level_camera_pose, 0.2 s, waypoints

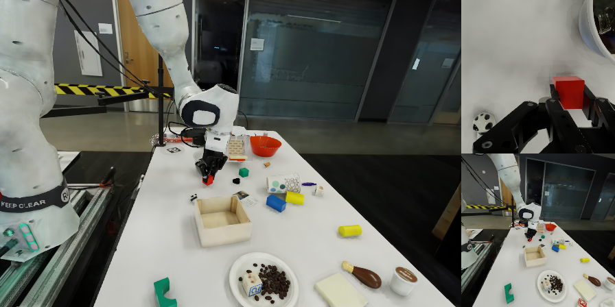R -45 429 729, -13 98 13, 70 0 71, 28. Camera 463, 4 40 91, 100 -9 0
R489607432487598513570500571028

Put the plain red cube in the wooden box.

R489590427486599510560500580000
